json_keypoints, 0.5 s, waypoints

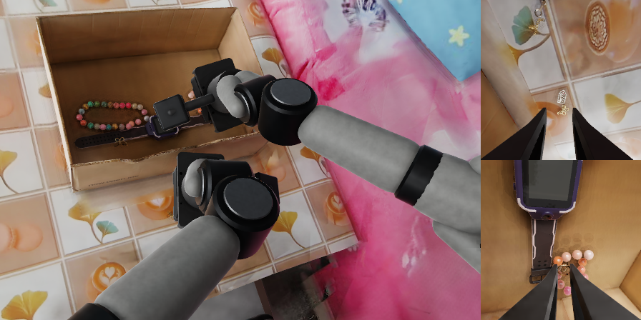R 594 -86 30, 31 -1 -95, 94 16 31, 12. L 427 -2 39, -1 0 -100, -96 27 1, 26. Camera 310 166 629, 25 -41 -88, -32 -89 32
{"right": {"points": [556.0, -84.9, 143.4, 578.6, -89.0, 24.5, 609.0, -83.8, 34.5]}, "left": {"points": [428.4, -1.1, 158.6, 405.3, 4.7, 38.8, 449.3, -7.8, 38.4]}}

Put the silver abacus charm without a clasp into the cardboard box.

{"right": {"points": [559.2, -82.4, 148.4, 577.1, -87.5, 27.7, 619.9, -80.1, 42.5]}, "left": {"points": [426.4, -2.5, 146.3, 404.1, 3.5, 26.4, 448.1, -9.2, 26.3]}}
